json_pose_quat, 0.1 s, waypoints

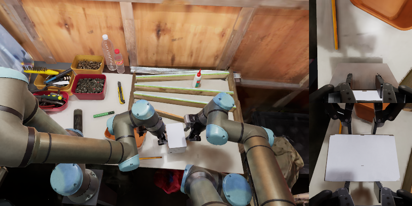R 260 -162 114, -6 33 -94, 99 16 0, 44. L 242 -53 111, 5 -33 -94, 99 16 0, 44. Camera -120 -18 1007, 53 3 -85, 6 -100 1
{"right": {"position": [0.260, -0.162, 0.114], "rotation": [0.132, -0.637, -0.752, -0.109], "gripper": 0.044}, "left": {"position": [0.242, -0.053, 0.111], "rotation": [0.129, 0.638, 0.751, -0.109], "gripper": 0.044}}

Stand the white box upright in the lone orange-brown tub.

{"right": {"position": [0.271, -0.127, 0.169], "rotation": [0.140, -0.577, -0.799, -0.098]}, "left": {"position": [0.236, -0.026, 0.167], "rotation": [0.141, 0.577, 0.798, -0.100]}}
